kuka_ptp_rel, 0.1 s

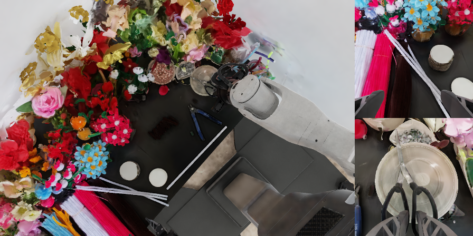R joints -103 -84 82 -88 6 49 -3, 328 -178 73, 39 4 -92, 11 -99 0, 11. L joints 134 -29 -65 -112 -50 -7 30, 223 283 164, 70 -7 -72, -9 -100 0, 61. Camera 305 36 1269, 5 -5 -100, -75 -67 0

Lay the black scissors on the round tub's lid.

R: PTP_REL {A1 0.30, A2 0.07, A3 0.04, A4 0.47, A5 0.03, A6 -0.10, A7 0.15}
R: GRIP(0.0)
L: GRIP(62.0)
